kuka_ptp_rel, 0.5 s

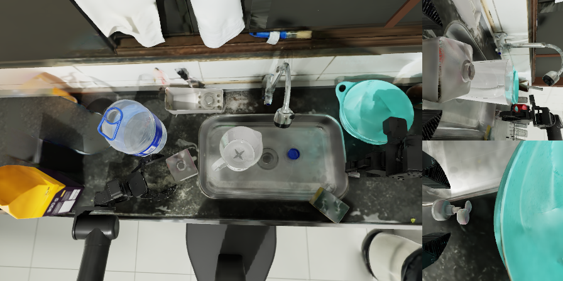R joints -34 -60 30 -68 -133 84 -68, 350 -450 121, -10 2 -100, -19 -98 0, 63. L joints 20 31 6 -97 20 -11 -64, 350 196 168, 41 -89 -21, -91 -42 0, 105. Camera 298 -2 944, 20 8 -98, 1 -100 -8

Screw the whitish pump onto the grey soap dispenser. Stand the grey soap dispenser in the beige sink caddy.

R: PTP_REL {A1 -1.25, A2 -0.71, A3 4.92, A4 -0.76, A5 8.17, A6 -3.23, A7 10.72}
R: GRIP(21.5)
L: PTP_REL {A1 -1.81, A2 -1.68, A3 -2.42, A4 -0.08, A5 -2.01, A6 1.17, A7 2.12}
L: GRIP(65.7)
